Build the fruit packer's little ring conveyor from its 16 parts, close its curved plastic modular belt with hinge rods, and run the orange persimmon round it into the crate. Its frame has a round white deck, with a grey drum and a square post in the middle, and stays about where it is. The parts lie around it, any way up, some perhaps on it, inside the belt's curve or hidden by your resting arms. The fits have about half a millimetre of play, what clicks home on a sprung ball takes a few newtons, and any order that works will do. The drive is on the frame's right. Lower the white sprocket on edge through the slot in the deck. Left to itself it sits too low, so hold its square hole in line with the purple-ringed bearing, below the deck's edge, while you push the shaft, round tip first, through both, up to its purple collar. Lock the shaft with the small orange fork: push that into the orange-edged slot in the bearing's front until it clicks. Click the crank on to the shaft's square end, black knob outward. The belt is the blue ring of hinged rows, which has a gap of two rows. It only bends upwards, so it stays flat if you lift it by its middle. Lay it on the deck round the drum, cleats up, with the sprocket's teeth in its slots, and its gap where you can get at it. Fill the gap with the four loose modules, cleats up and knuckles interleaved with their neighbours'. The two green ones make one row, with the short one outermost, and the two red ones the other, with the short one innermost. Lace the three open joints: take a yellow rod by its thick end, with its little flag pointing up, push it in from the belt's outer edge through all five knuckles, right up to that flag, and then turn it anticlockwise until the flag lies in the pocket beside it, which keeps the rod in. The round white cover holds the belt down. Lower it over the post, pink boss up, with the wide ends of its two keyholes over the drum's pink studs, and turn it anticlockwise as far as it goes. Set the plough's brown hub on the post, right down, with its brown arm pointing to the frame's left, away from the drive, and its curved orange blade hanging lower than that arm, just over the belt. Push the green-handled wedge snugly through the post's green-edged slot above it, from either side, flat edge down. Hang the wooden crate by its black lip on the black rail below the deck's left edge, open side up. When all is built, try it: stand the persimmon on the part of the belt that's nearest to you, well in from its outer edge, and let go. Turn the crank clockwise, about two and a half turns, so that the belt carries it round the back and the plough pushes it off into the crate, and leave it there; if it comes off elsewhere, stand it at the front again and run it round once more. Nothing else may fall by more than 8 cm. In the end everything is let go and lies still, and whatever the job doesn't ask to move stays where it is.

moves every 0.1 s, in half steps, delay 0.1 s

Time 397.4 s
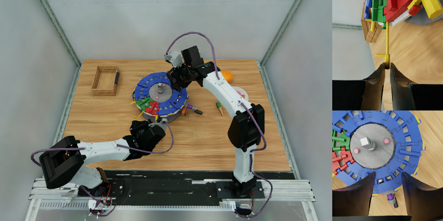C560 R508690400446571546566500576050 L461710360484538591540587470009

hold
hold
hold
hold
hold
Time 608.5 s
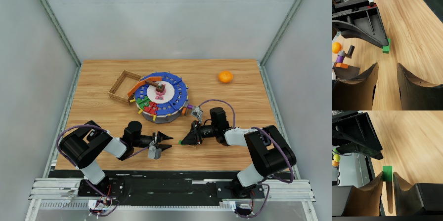C560 R515722339406534506531575558018 L505721336598519493482563425035

R493490492497492511490
R493490492499492510490 L502504499
R493490492498492508490 L502504499
R493492492498492508490
R493492492498492508490
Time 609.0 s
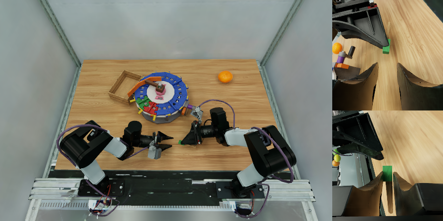C560 R515721339406533506531575558018 L505721336598519493482563425034

R493492492498492508490
R493492492498492508490
R493492492498492508490
R494492494498492508490
R495494496499494505490
R497494499
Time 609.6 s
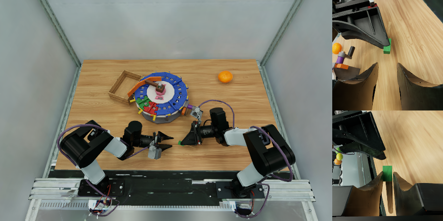C560 R514721337405531503527577558018 L506721336598519492482563425034

R497494502
R498494504
R498494504
R498494504
R498494504
R498494504
R498494504
R499494505
R499496505
R499496505
R499496505 L504500500501504502500
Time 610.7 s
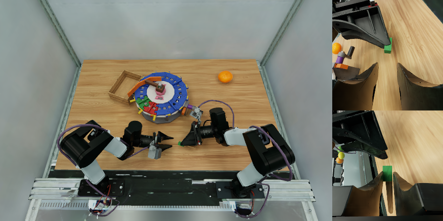C560 R514721337405530502526577558018 L506721336598519492482563424034

R499496505 L512500500505510504500
R499496505 L521504497505510504500
R499496505 L525510495504510507500
R499496505 L522518490501508506500
R499496505 L517520493500504507500
R499496505 L514518496501502506500
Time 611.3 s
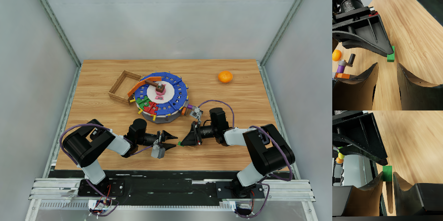C560 R514721337405530502526577558018 L511720336597519486477564427034

R500498504 L513516499
R499498503 L511514503
L509516504503496505500
L509512507502494503500
L507510508504494502500
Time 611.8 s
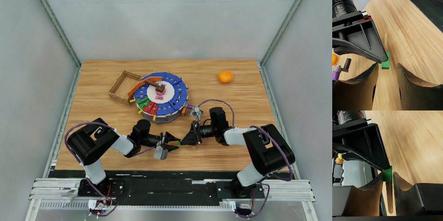C560 R514720338405530502526577559018 L514722334597520483474563427034

L504506511504494502500
L501502513504492502500
L501500513503494501500
L497502511503494501500
L499502510503494501500
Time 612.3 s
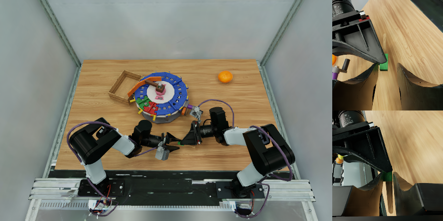C560 R514720338405530502526577559018 L515722334597520484474563427034

L499502510503494501500
L497502511504494502500
L496504509502494503500
L496504509502494503500
L496504509501494502500
L496504509501494502500
L498504508502494503500
L498502508502494503500
L496504509501494502500
L496504509501494502500
L496502509501494502500
L496502509501494502500
L496504509501494502500
L496504509501494502500
L496504509501494502500
L496502509501494502500
L496504509501494502500
L498504508
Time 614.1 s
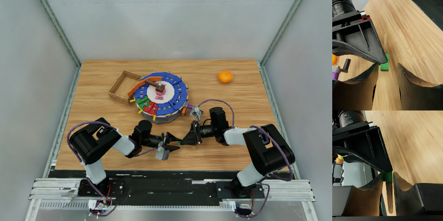C560 R514720338405530502526577559018 L515722334597520485475564427034

L497502506
L497504506
L497502506
L497502506
L497502506
L497502506
L497504506
L496502505
L497502502
hold
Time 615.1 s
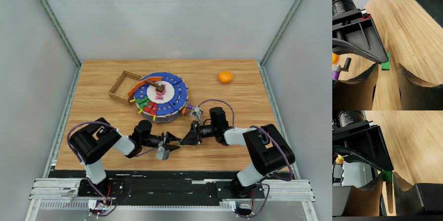C560 R514720338405530502526577559018 L515722335597521486476564427034

hold
hold
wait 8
L498498501501500502495
L499494505500500500495
L499494505500500500493
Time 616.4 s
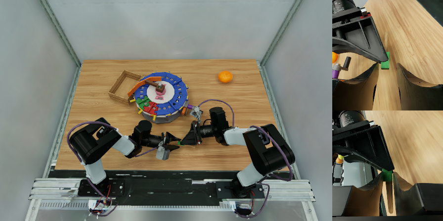C560 R514720338405530502526577559018 L514723335597521487476564427030

L500492504
L500492504
L500492504
L500492504
L500492504
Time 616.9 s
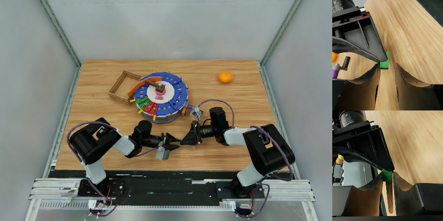C560 R514720338405530502526577559018 L514723335597521486476563427027

L500492504502502499473
L500494504502502499473
L499496503500502500484
L501498502500502500487
L501498502500502500487
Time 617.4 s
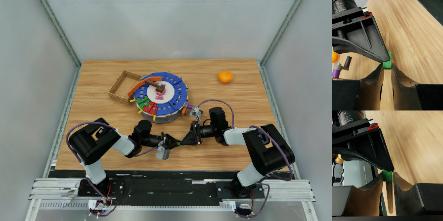C560 R514720337405530502525577558018 L514722335597521487476564427013

L501498502500502500487
hold
hold
hold
hold
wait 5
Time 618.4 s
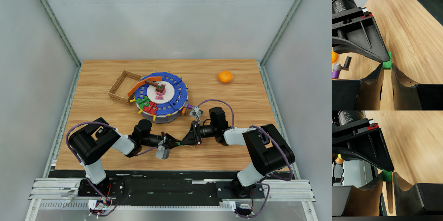C560 R513720337405530502526577558018 L514722335597521486476564427013

hold
R500500500501500502514
R502500499501500502511
R500500500501500502510
R501502495 L501496502
R501504495 L503494501
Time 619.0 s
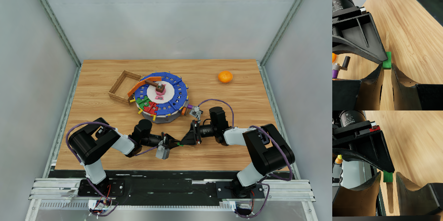C560 R513720338404529503525576560028 L514723335597522486475563426013

R502504492 L503494501
R502506492 L503494501
R502506492 L501494502
R502506492495500499500 L501494502
R502506492493500500500 L501494502
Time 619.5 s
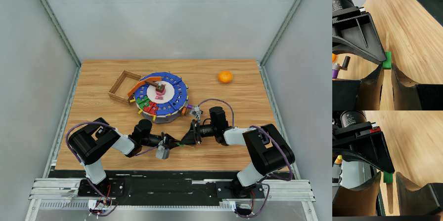C560 R513720338404529503525576560028 L514722335597522486475563426014

R502506492493500500500 L501494502
R502506492493500500500 L503494501
R504506491495500499500 L501494502
R504506491495500499500 L501494502
R504506491495498499500 L501494502
R502506492495500499500 L503494501
R502506492493500500500 L503494501
R504506491493500500500 L501494502
R504506491495500499500 L501494502
R502506492495498499500 L501494502
R504506491495498499500 L503496501
R502506492495500499500 L501496502
R502506492495500499500 L501496502
R504506491495500499500 L501496502
R502506492495498499500 L503496501
R502506492495498499500 L503496501
R502506492495500499500 L501496502
R504506491495500499500 L501496502
R502506492495500499500 L501496502
R502506492 L501496502
R502506492495498499500 L501496502
R507506491495498499500 L501496502
R511504491495500499500 L503496501
R524500490495500499500
R537496492
R553488492
R561480490
R555466514513498495500
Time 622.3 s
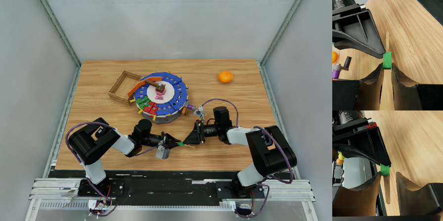C560 R520719339405530505527577558028 L514722335597521486476564427014

R544458532524498493500
R525466523521496492500
R518468531525498492506
R516470539528502488506
R515474538524504490505
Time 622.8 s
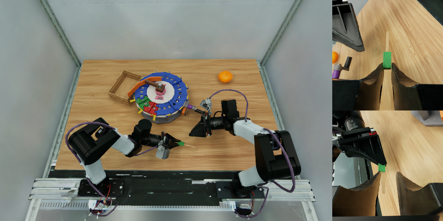C560 R525712347405531509529566569033 L514722335597521486476564427014

R518466554532508488500
R520466562535510484500
R520472553529510486500
R520466562533510485507
R522466566535510484507
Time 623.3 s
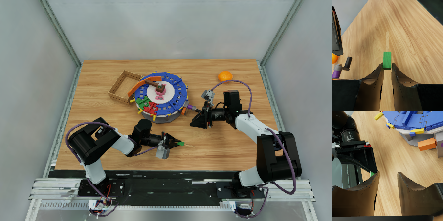C560 R526705358407532519534550580036 L514722336597521486476564427014

R519472556529510486505
R521468564533512485500
R522472569535512484500
R521476560531512486500
R522466573538512485507
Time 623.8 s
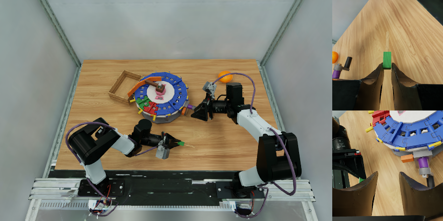C560 R528698368410532529539532586040 L514722336597521486476564427014

R523468579539512484507
R522474569533512485505
R522470577538514485500
R524470581539514484500
R521474571533512485500
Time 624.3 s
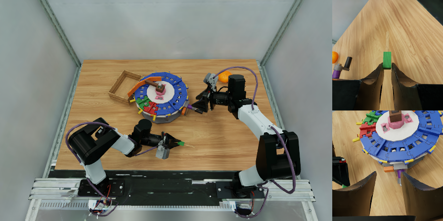C560 R529692379413531538544513589047 L514722336597521486476564427014

R520482553525510488500 L494492506497494499490
R518494531514508492500 L488482512495488499490
R517502520508508493500 L476460523486474496490
R515502517506508494500 L465446532478464494490
R512502516506508494500 L454446536469456495490
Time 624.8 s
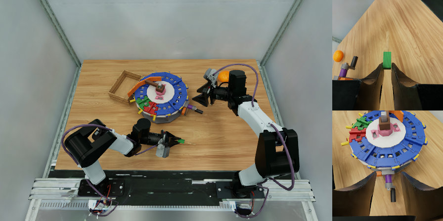C560 R530689384414529542545504589047 L514714339598516493484566426014

R512502516504506495500 L448458537464452498490
R513504514504506495500 L447472536456450500490
R513504514504506495500 L445478537454450501490
R513504514504506495500 L443484538453448502490
R513504514504506495500 L443488541453448502490
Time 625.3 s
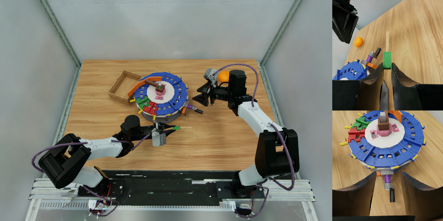C560 R530689384414529543546503589047 L507697346598508518510556418014

R512504512504506495500 L446490543452448500490
R512504512502506496500 L449486548453448499490
R511504510502506496500 L450488553455446498490
R511504510502506496500 L450492553457446497490
R510504508502506496500 L449510551459446496490
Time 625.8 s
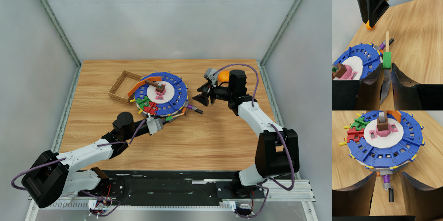C560 R531689385415529544546502589047 L500688353590510543536539415014

R510506508501504497500 L449524551459446496490
R509506507 L447532552461446493490
R509506507 L447530552463446492490
R507506508 L447524552466444490490
R507506508 L449520551468446489490
